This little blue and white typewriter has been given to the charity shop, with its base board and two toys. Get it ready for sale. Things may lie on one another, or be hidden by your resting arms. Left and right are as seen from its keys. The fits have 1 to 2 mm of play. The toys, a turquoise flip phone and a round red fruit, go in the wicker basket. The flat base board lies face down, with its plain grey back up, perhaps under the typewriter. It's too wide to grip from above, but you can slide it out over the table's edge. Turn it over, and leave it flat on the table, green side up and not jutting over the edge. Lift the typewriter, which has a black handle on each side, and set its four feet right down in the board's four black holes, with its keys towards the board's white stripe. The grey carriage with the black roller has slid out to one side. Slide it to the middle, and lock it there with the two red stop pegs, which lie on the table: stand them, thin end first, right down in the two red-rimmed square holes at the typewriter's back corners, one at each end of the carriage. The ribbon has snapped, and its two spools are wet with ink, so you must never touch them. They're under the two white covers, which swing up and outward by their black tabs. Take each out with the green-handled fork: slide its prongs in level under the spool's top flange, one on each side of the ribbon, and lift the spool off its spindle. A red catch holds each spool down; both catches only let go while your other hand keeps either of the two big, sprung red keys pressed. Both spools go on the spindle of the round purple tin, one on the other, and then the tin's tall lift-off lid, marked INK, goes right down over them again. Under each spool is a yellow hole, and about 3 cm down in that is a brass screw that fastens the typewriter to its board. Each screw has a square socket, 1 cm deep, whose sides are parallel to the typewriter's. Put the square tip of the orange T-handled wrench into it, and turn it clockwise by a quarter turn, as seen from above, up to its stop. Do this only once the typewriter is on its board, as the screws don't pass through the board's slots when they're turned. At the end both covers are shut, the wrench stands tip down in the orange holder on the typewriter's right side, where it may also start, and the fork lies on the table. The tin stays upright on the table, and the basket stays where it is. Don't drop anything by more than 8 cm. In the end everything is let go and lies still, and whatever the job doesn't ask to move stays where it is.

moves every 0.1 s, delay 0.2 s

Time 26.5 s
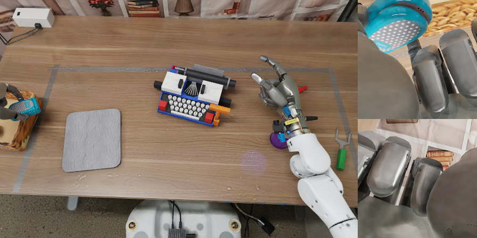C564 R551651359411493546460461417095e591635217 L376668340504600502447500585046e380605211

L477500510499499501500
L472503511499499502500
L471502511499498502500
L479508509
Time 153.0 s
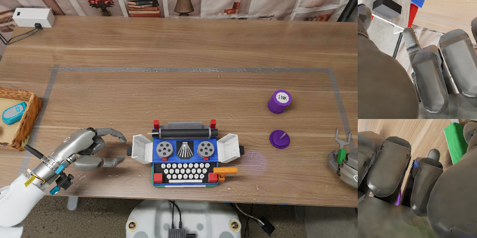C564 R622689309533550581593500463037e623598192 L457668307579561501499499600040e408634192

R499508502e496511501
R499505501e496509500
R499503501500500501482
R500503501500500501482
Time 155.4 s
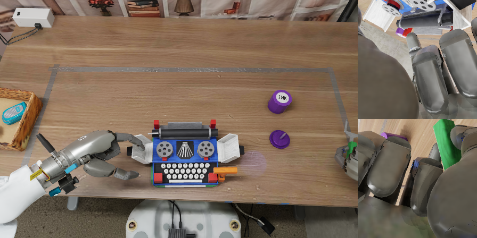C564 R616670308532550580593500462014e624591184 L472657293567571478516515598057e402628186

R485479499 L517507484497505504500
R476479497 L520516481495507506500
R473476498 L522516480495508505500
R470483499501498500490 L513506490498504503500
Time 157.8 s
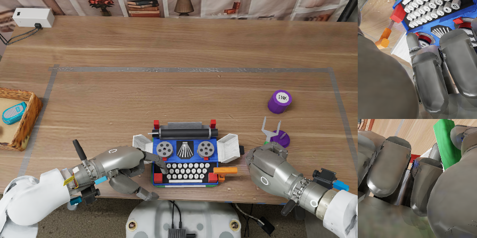C564 R549656301529548583594500467014e624593191 L482663283556575465525525594057e400628188

R461499488e497516518
R472500491e494523508
R471498490
R469498488501499500490
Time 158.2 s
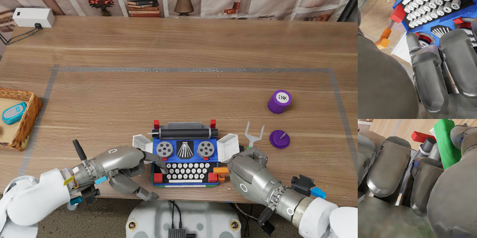C564 R537656297528548583595500468014e623596197 L482663283556575465525525594057e400628188

R461499483e488529512
R472499488e488527504
R472498487500497502490
R472498484
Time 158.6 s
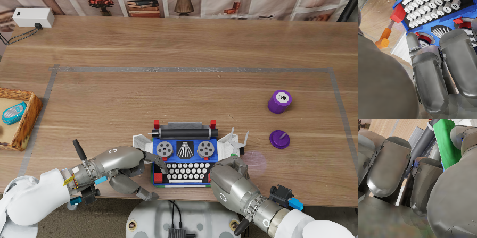C564 R526656292527548584595500469014e620606201 L482663283556575465525525594057e400628188

R465500477
R474499483
R473502483
R472504483501499500490
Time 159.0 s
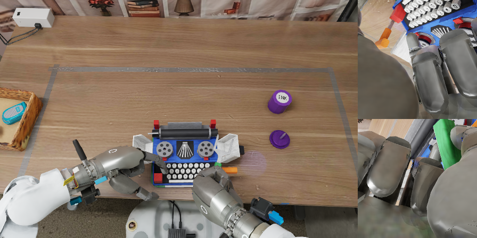C564 R516656286526547584595501470014e613616201 L482663283556575465525525594057e400628188

R466506477
R469516478499497501490
R474523482499497501490
R483521486498498500490
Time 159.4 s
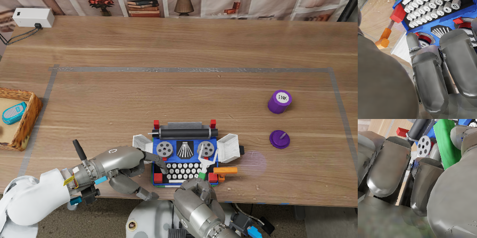C564 R506658281526544586595501470014e606625201 L482663283556575465525525594057e400628188

R493521491
R500521497
R503522497
R502516497
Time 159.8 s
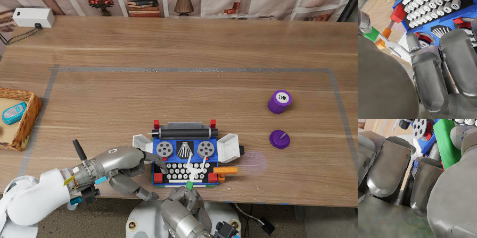C564 R502665279525545586596501472014e603627198 L482663283556575465525525594057e400628188

R503512498
R504510499
R505510499
R505509500
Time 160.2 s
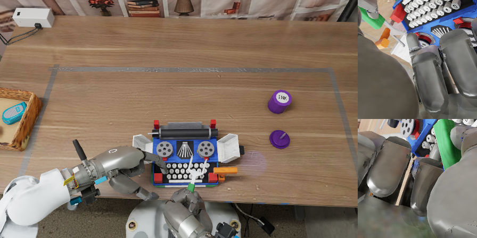C564 R504670278525546586596501472014e605626197 L482663283556575465525525594057e400628188

R505508500
R505507501
R504507501
R503504501
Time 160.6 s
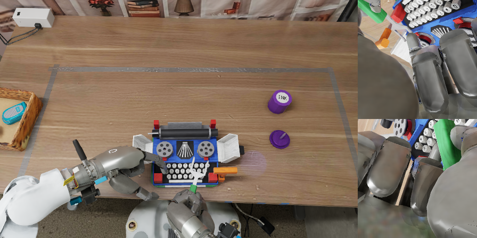C564 R505673278524546585596501472014e606624197 L482663283556575465525525594057e400628188

R502502500
hold
hold
hold
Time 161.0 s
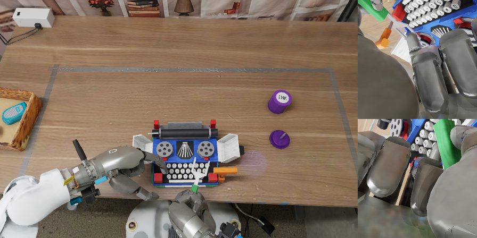C564 R506674278525546585596501472014e607624196 L482663283556575465525525594057e401628186

R501501502499500500490 L500504504506495501460
R502502503498500500490 L500509507511489502460
R503502505499501499490 L501510505512487502468
R502501506499501498490 L500510504513487502483
R501501505 L501510504513487502500
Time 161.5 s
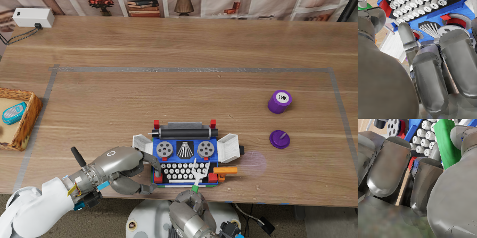C564 R506675279525548584596500471014e607624197 L482666286556581483512512598000e404627179

R502500506499500499490 L502511503512488502500
R503501507 L502510504512487502500
R503499510 L502511505513487502500
R503499511 L503512504512488502500
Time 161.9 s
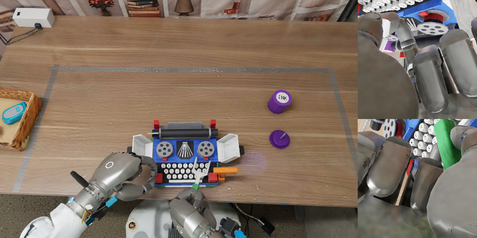C564 R507675280526549583596498471014e606625199 L481670290552585511493491599000e412627168

R503499511 L503515504510488502500
R503499511 L504517504507491500500
R503499510 L506518504505494500500
R502499508 L503514504503496500500
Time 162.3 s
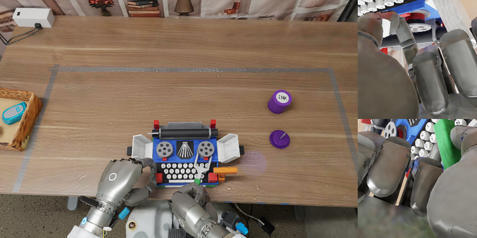C564 R508675284526549583596498471014e606625200 L482675292546583532479475594000e421627161

R503500508 L502509502
R503500510 L500508501
R503499511 L500507500
R503499510 L501505499
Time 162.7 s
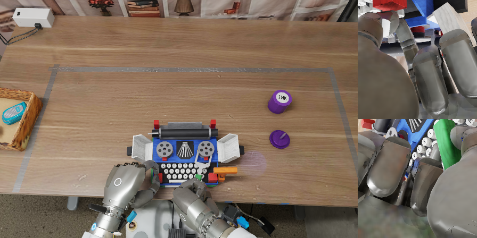C564 R508675287526549583596498471014e606625202 L482680293545582536475472593000e424628161

R502499508 L501504499
R502500507 L501505499
R502499508 L501506498
R502499508 L500506498
